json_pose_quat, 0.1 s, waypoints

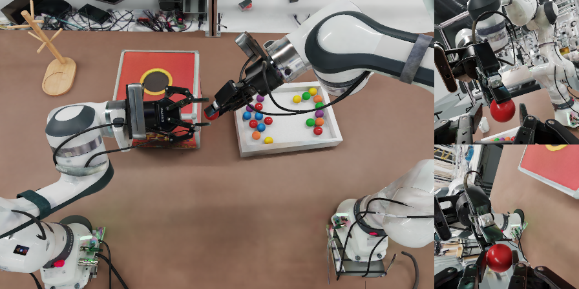R 238 -8 479, -28 81 -52, 31 -44 -84, 35. L 241 13 476, 2 -100 1, -94 -2 -35, 52. Camera -73 23 1027, 38 -5 -92, -9 -100 2
{"right": {"position": [0.238, -0.008, 0.479], "rotation": [0.486, -0.847, -0.209, 0.045], "gripper": 0.035}, "left": {"position": [0.241, 0.013, 0.476], "rotation": [0.400, 0.408, -0.575, 0.586], "gripper": 0.052}}

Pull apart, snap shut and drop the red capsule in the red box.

{"right": {"position": [0.239, -0.008, 0.480], "rotation": [0.487, -0.847, -0.209, 0.043], "gripper": 0.000}, "left": {"position": [0.240, 0.014, 0.475], "rotation": [0.398, 0.409, -0.577, 0.584]}}
